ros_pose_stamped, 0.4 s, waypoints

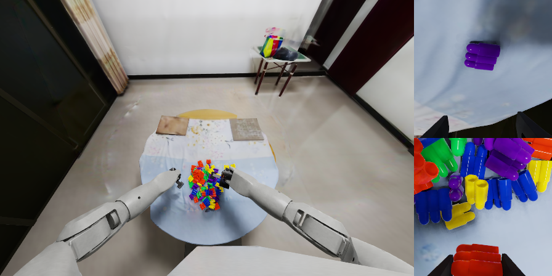R 468 -62 104, 9 6 -99, 95 -32 6, 37. L 513 335 104, 27 39 -88, -81 58 1, 52. Base. Camera 160 58 1059, 60 0 -80, 0 -100 0
right_pose: {position: {x: 0.4679, y: -0.0621, z: 0.1043}, orientation: {x: 0.811, y: 0.583, z: 0.052, w: 0.003}}
right_gripper: {position: 0.0368}
left_pose: {position: {x: 0.5128, y: 0.3348, z: 0.1039}, orientation: {x: -0.442, y: 0.862, z: 0.116, w: 0.218}}
left_gripper: {position: 0.0522}
base: {forward: 0.0000, left: 0.0000, turn_left: 0.000}

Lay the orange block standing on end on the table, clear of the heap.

right_pose: {position: {x: 0.4521, y: -0.1571, z: 0.0962}, orientation: {x: 0.798, y: 0.601, z: 0.014, w: 0.040}}
right_gripper: {position: 0.0324}
left_pose: {position: {x: 0.5128, y: 0.3347, z: 0.1039}, orientation: {x: -0.442, y: 0.862, z: 0.116, w: 0.218}}
left_gripper: {position: 0.0532}
base: {forward: -0.0001, left: 0.0002, turn_left: 0.001}
